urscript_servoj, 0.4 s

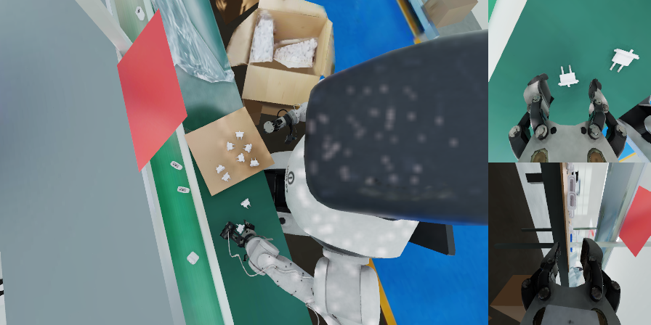R joints -119 -75 108 -61 -139 56 -73, 164 -297 12, 84 54 1, 0 -1 100, 40. L joints 114 -56 -78 -126 68 -1 -59, 250 219 52, 38 -20 -90, -47 -88 0, 71. Camera 246 52 1007, 2 -16 -99, -100 -9 0
servoj([-2.0791, -1.3056, 1.8784, -1.0659, -2.4216, 0.9769, -1.2723]) # right
rq_move(170) # right
servoj([1.9905, -0.9808, -1.3537, -2.2026, 1.1954, -0.0154, -1.0238]) # left
rq_move(105) # left

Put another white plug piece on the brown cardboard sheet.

rq_move(171) # right
servoj([2.0081, -0.9746, -1.3665, -2.2019, 1.1931, -0.0169, -1.0090]) # left
rq_move(102) # left
